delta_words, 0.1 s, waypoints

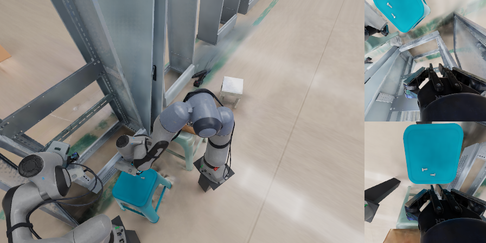R -291 1105 378, 0 100 0, -94 0 33, 20. L -565 835 301, -26 89 36, -83 -2 -56, 26. Camera 1208, 0 84 54, 100 0 0

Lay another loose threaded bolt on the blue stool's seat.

done
